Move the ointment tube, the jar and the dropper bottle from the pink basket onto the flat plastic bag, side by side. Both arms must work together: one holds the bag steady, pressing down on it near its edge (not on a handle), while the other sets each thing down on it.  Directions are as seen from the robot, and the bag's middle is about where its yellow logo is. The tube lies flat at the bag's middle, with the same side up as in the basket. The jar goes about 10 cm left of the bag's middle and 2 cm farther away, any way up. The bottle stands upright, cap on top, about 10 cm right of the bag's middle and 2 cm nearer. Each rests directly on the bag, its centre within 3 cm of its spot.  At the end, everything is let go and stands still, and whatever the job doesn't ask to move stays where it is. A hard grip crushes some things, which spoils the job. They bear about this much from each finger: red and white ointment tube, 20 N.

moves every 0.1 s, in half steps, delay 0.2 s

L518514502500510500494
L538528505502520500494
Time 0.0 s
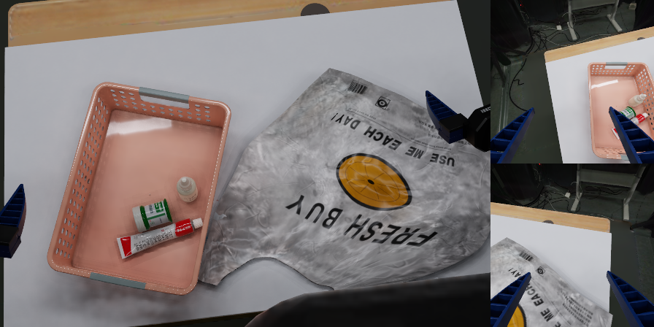C573 R576693339469558575593503536102e600650220 L420669295511561578599501485102e438655188

L563550508500532498486e475482477
L583564511501542496489e460478483
L592576508498548498482
L595576510500548498487
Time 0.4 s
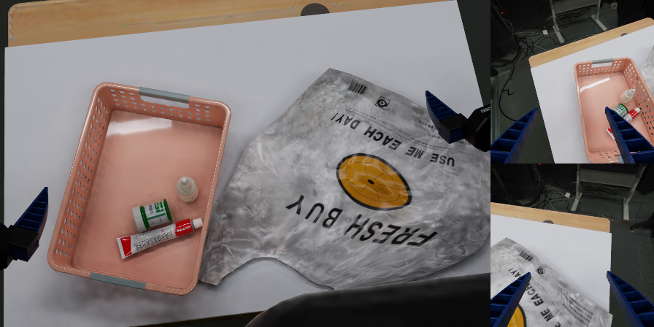C573 R576693339469558575593503536102e600650220 L430675297525560576595502468089e436654187

L597572515501548496481
L597572515501548496487
L593570514501548496483
L591568514501546496488
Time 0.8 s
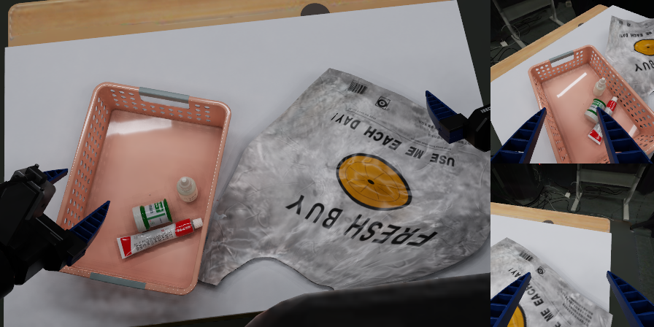C573 R576693339469558575593503536102e600650220 L449691299551559563577501437066e431654192

L571552511500536498488
L555536509500528498493e485502551
L528516506500514498500e486498528
L508504503
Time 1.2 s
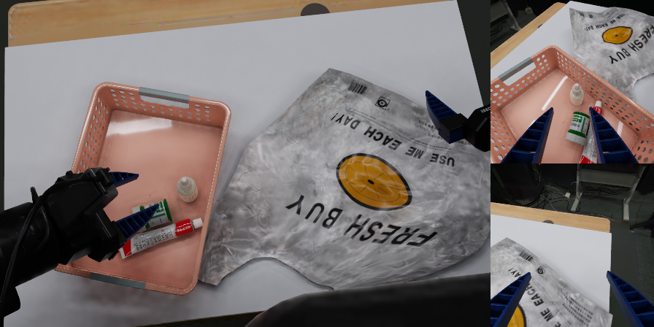C573 R576693339469558575593503536102e600650220 L465703301568558546556500417048e429656204

hold
hold
L517514510
L534528520
L545534524500502500495
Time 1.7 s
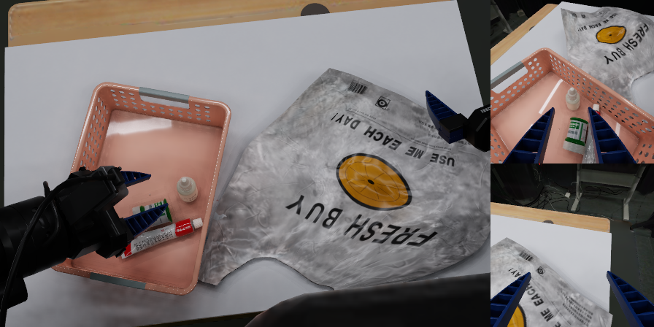C573 R576693339469558575593503536102e600650220 L467705301570557543552500415046e428656207

L545532526500502500495
L538526521500500500494
L530520516
L517510508500500500470
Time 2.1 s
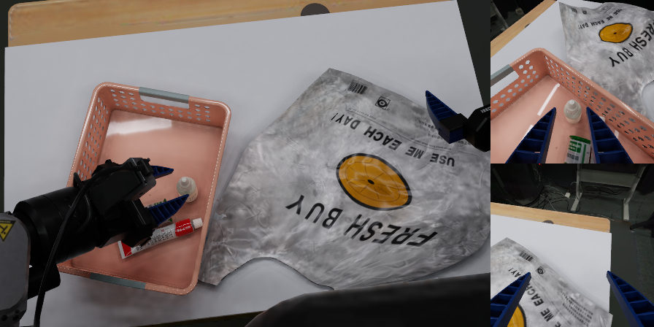C573 R576693339469558575593503536102e600650220 L475712306570558543552500415041e432658212

L508502503500500498471
L502500502500500500484e488496502
L502500500500500500491e488496500
L502500498500502500491
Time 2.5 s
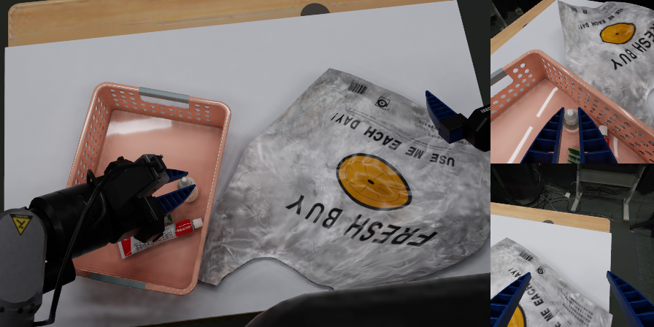C573 R576693339469558575593503536102e600650220 L478714308570557543553500415019e434659214

L502500500500500500492
hold
hold
hold
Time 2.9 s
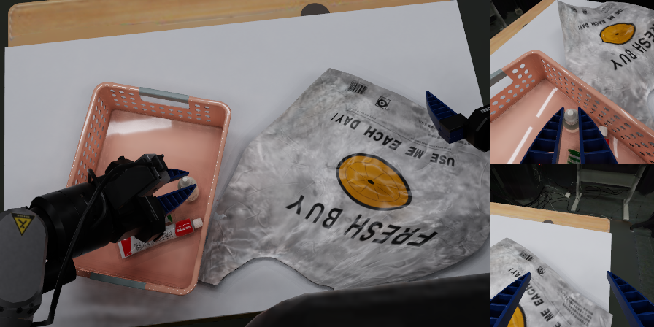C573 R576693339469558575593503536102e600650220 L478714308570558543552500415019e433658214

hold
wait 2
R477500493502492500500 L498478500
R454500484504484501500 L496454501
R421502472506474503489 L492422501
